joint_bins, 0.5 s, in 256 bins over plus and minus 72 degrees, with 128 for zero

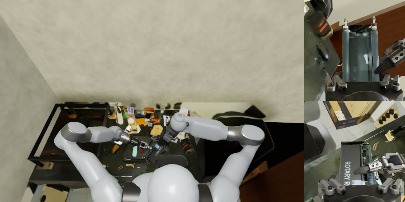R joints 35 51 -67 113 25 -6 -66, 325 39 262, -17 46 -87, 52 79 32, 89. L joints -46 -45 123 -95 -118 21 62, 329 41 233, -30 -92 -26, -34 -16 93, 76. Camera -99 58 1276, 64 0 -77, 1 -100 0

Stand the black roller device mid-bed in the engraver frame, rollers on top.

131 125 130 127 131 130 123 255 128 128 129 128 128 128 128 141
